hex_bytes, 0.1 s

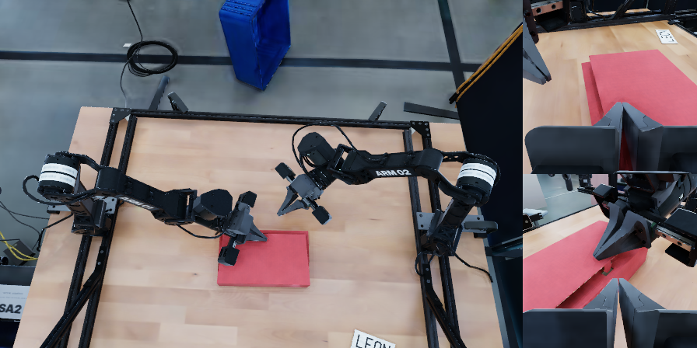R 61 886 260, -73 40 -55, -60 1 80, 0. L 11 909 197, 85 46 -25, -29 0 -96, 0. Camera 992, 1 92 38, 100 -1 0

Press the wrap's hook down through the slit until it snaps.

800800800800800800FFF7D9800813800800800FFF
